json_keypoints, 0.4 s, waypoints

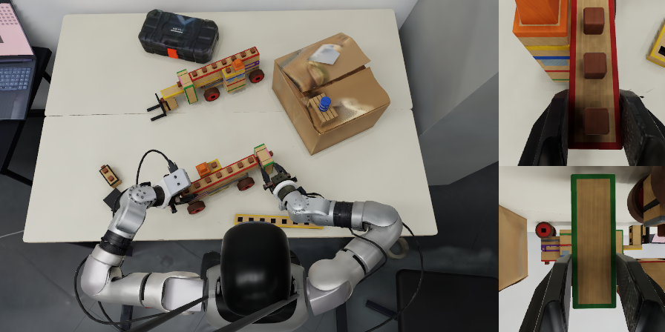R 324 -47 91, 78 37 -50, -43 90 0, 31. L 261 164 109, 29 -65 -70, -91 -42 1, 31. Camera 14 3 1034, 32 0 -95, -2 -100 -1
{"right": {"points": [230.2, -91.4, 151.0, 335.0, -70.1, 90.9, 313.3, -24.1, 90.9]}, "left": {"points": [225.8, 242.0, 193.6, 237.8, 153.6, 109.3, 284.5, 175.2, 109.0]}}

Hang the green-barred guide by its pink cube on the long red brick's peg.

{"right": {"points": [230.2, -89.9, 151.3, 328.4, -55.0, 90.9, 319.9, -36.9, 90.9]}, "left": {"points": [225.6, 242.0, 193.6, 251.9, 160.3, 109.2, 270.0, 168.6, 109.1]}}
